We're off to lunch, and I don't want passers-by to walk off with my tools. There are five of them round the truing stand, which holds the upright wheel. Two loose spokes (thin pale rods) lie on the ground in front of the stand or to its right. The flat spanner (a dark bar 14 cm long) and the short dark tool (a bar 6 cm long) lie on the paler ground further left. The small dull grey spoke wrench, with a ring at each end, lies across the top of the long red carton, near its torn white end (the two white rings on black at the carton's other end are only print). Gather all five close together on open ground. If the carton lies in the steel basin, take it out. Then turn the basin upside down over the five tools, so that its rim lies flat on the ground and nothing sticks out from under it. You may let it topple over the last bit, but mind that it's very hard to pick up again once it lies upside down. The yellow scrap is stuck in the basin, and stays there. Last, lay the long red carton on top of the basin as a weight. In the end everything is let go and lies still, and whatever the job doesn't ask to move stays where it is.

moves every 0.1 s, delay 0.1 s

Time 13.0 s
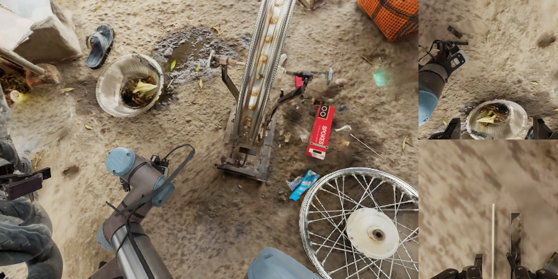C572 R433708277501600500480500402034 L391612270504588547401498513087

R500493500
R500496501
R500497501
R500498501
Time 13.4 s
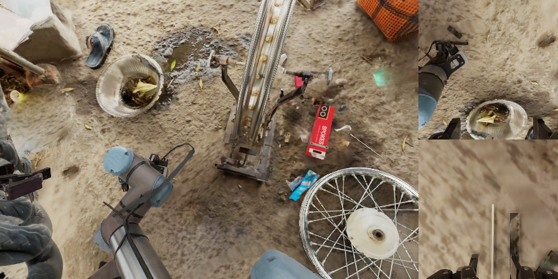C572 R433706277501600500480500402040 L391612270504588547401498513087

R500498501
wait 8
R508496500500501500500
R530486500500503500500
R563471498500505500500
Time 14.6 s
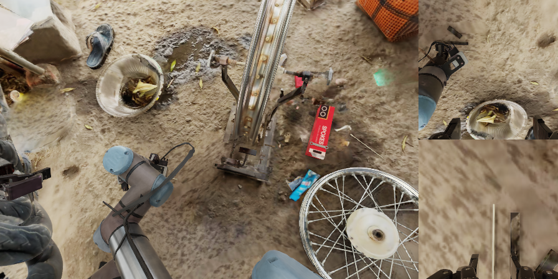C572 R433705277500600500480500402040 L391612270504588547401498513087

R602456493500508500500
R639445484500510500500
R618455484500508500500
R638455470500510500500
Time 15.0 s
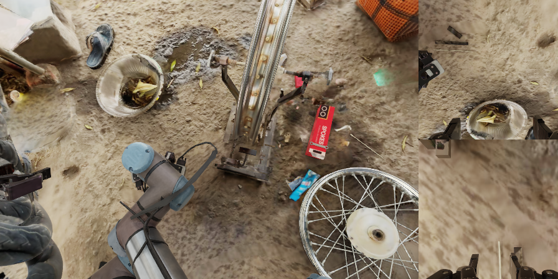C572 R454696276500600500474500403040 L391612270504588547401498513087

R602470474500507500500
R624471459500509500500
R594480466500507500500
R615482450500509500500
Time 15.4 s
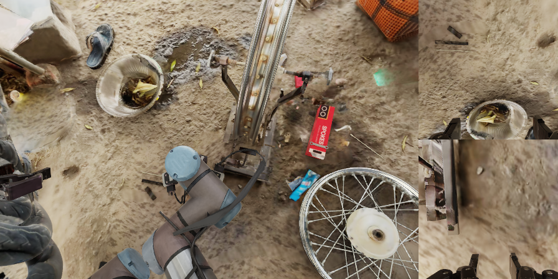C572 R483686270500600500467500405040 L391612270504588547401498513087

R628487434500510500500
R604492443499509500500
R608498433499509500500
R600506430499509500500
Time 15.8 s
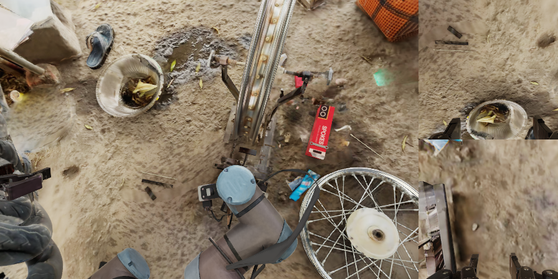C572 R510682258500600500460500408040 L391612270504588547401498513087

R591510430499509500500
R572511441500507500500
R548509458500505500500
R528507474
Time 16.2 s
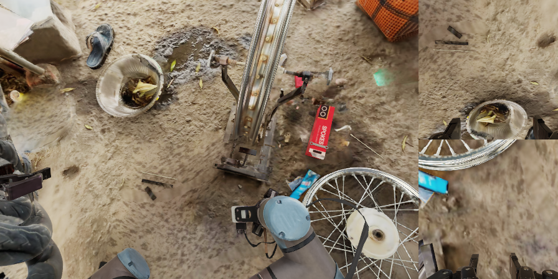C572 R532683242500600500454500411040 L391612270504588547401498513087

R514505486
R507503493
R503502497
R502501498
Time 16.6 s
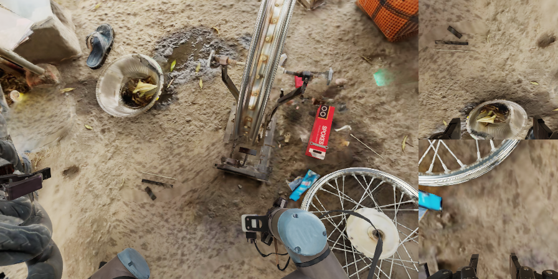C572 R537685238500600500452500412040 L391612270504588547401498513087

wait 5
R501499504
R505494517500501499500
R512488537500503500500
R524481563500505500500
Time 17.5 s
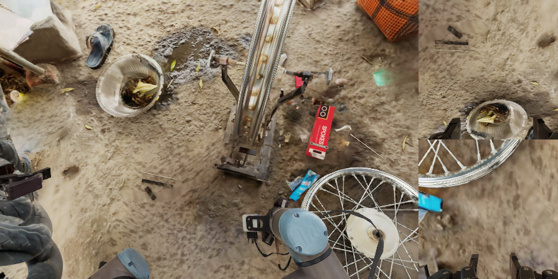C572 R538684238500600500452500412040 L391612270504588547401498513087

R540478587500507500500
R562479610500509500500
R554485591500507500500
R576492601500509500500
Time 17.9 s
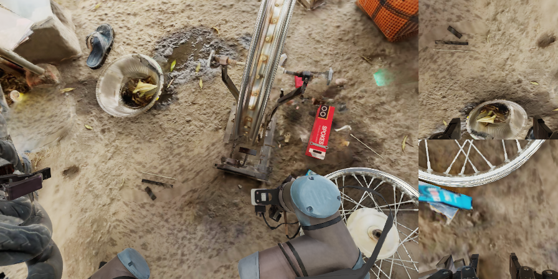C572 R546679257500600500448500415040 L391612270504588547401498513087

R601501607500509500500
R587504586500508500500
R614513591500509500500
R589513564500507500500
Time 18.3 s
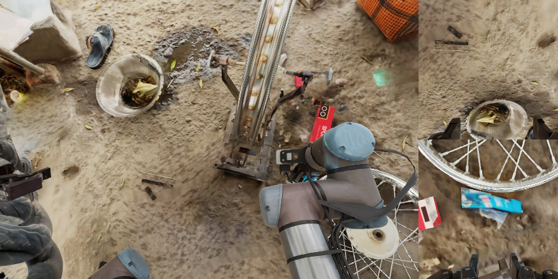C572 R565678280500600500442500419040 L391612270504588547401498513087

R617523567500508500500
R591520548500506500500
R620530550500507500500
R593525535500505500500
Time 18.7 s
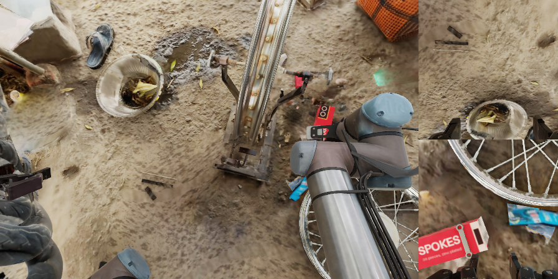C572 R589683296500600499437500423040 L391612270504588547401498513087

R619535534500506500500
R634543526500507500500
R611537519500506500500
R615541511501506500500
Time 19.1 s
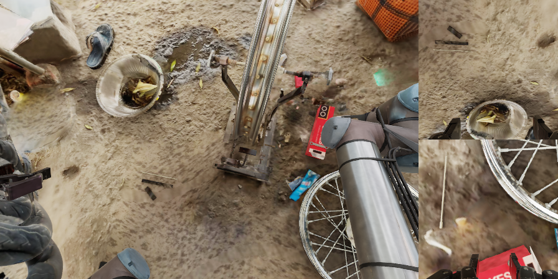C572 R617690305500600499433500426040 L391612270504588547401498513087

R604539504501505500500
R586533500501504500500
R561523499500503500500
R537515499
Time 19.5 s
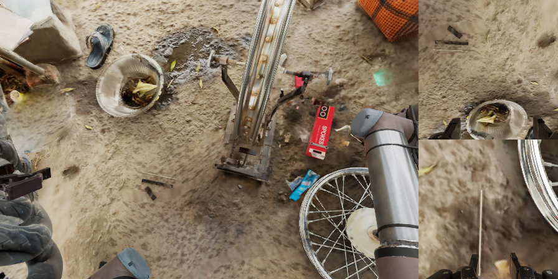C572 R641699307500600500430500429040 L391612270504588547401498513087

R520508500
R509504500
R504502501
R502501501
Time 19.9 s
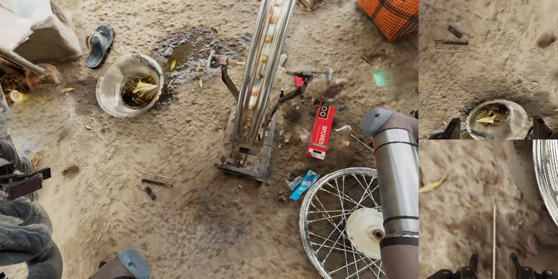C572 R648702306500600499429500430040 L391612270504588547401498513087

hold
hold
R500505501501500500485
R499510501501500500485
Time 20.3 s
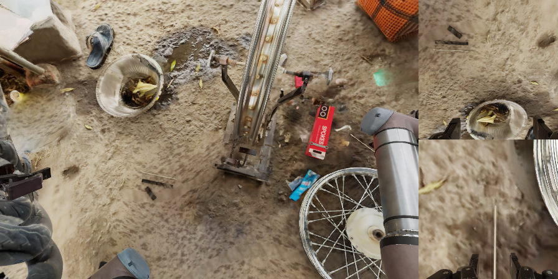C572 R648702306500600499429499430040 L391612270504588547401498513087

R499513501501500500485
R498516500
R498516500
R498515500
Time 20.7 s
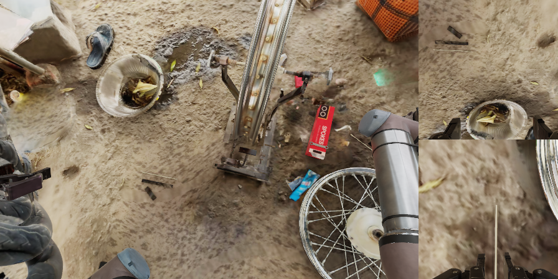C572 R648704306500600500429500430025 L391612270504588547401498513087

R498512500
R498511500500501500489
R497510500500501500489
R497510500500501500489
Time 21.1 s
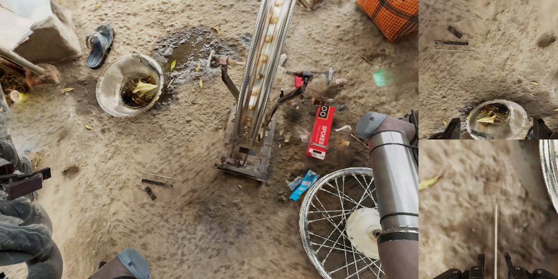C572 R648707306500600500429500430025 L391612270504588547401498513087

R497509501
R497509501
R498508501
R498508501
